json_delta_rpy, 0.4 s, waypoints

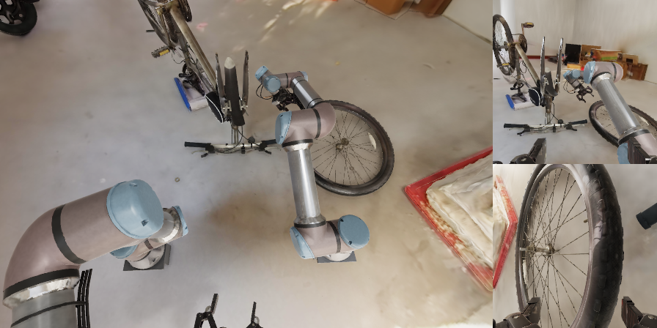R 754 -343 205, -25 -70 -67, 26 62 -74, 87. L -186 13 582, 93 -24 -30, -22 -97 10, 87. Camera -172 -5 1198, 50 -3 -87, -4 -100 1

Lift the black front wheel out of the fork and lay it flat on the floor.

{"right": {"position": {"x": -0.1, "y": -0.6, "z": 27.7}, "rotation": {"roll": 4.9, "pitch": -1.8, "yaw": 0.3}}, "left": {"position": {"x": 0.2, "y": -0.2, "z": -0.1}, "grip": 1.00}}
